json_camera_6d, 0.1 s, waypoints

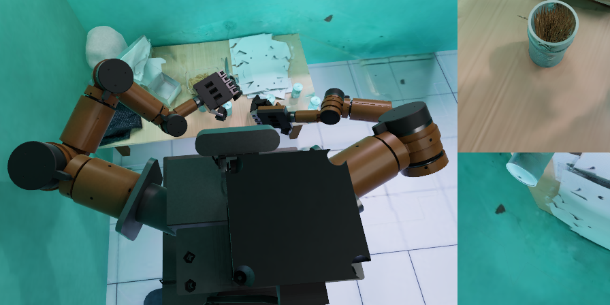R 187 -226 1373, 21 -76 62, 95 31 7, 65, tips -96 -71 151, -114 -139 155, -89 -156 152, -37 -90 42, -19 -109 34. L -10 -214 1344, 4 31 95, 30 -91 28, 71, tips -97 69 154, -117 143 154, -94 163 152, -37 91 42, -19 109 34. Camera 1224, -2 -39 -92
{"right": {"position": [0.187, -0.226, 1.373], "rotation": [0.240, -0.571, -0.785, 0.949, 0.309, 0.066], "gripper": 0.065, "thumb": [-0.096, -0.071, 0.151], "index": [-0.114, -0.139, 0.155], "middle": [-0.089, -0.156, 0.152], "ring": [-0.037, -0.090, 0.042], "little": [-0.019, -0.109, 0.034]}, "left": {"position": [-0.010, -0.214, 1.344], "rotation": [-0.953, -0.272, 0.131, 0.299, -0.912, 0.282], "gripper": 0.071, "thumb": [-0.097, 0.069, 0.154], "index": [-0.117, 0.143, 0.154], "middle": [-0.094, 0.163, 0.152], "ring": [-0.037, 0.091, 0.042], "little": [-0.019, 0.109, 0.034]}}

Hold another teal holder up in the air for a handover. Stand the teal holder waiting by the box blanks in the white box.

{"right": {"position": [0.186, -0.232, 1.381], "rotation": [0.235, -0.568, -0.789, 0.949, 0.309, 0.061], "gripper": 0.046, "thumb": [-0.096, -0.073, 0.150], "index": [-0.103, -0.124, 0.153], "middle": [-0.077, -0.140, 0.150], "ring": [-0.038, -0.091, 0.041], "little": [-0.019, -0.109, 0.034]}, "left": {"position": [-0.009, -0.215, 1.352], "rotation": [-0.953, -0.274, 0.129, 0.300, -0.911, 0.284], "gripper": 0.048, "thumb": [-0.097, 0.074, 0.149], "index": [-0.102, 0.124, 0.151], "middle": [-0.079, 0.143, 0.150], "ring": [-0.037, 0.091, 0.042], "little": [-0.019, 0.110, 0.034]}}
